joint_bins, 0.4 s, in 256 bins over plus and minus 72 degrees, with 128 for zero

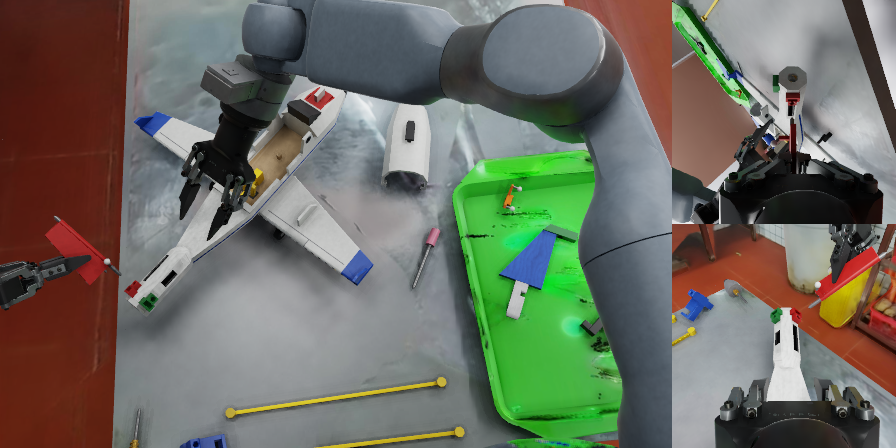R joints -146 -79 86 51 69 15 -69, 516 86 103, -35 62 -71, 87 50 1, 49. L joints -4 -24 52 -70 99 -32 -69, 505 237 143, 14 -92 -35, 61 36 -70, 6. Camera 113 41 900, 38 -16 -91, -38 -92 0

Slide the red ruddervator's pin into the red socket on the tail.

126 124 127 132 127 126 136 124 130 128 129 127 127 130 129 0
